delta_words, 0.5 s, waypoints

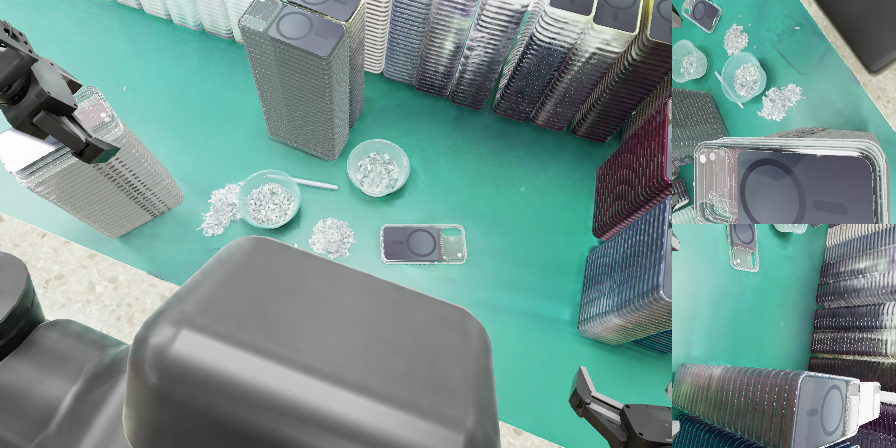R 358 644 69, 8 58 81, 99 0 -11, 107. L -299 533 358, 31 93 21, -56 0 83, 106. Camera 854, 0 92 38, 100 0 0

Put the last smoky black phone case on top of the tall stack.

L right 186 down 68 near 48 cw 16 open 1
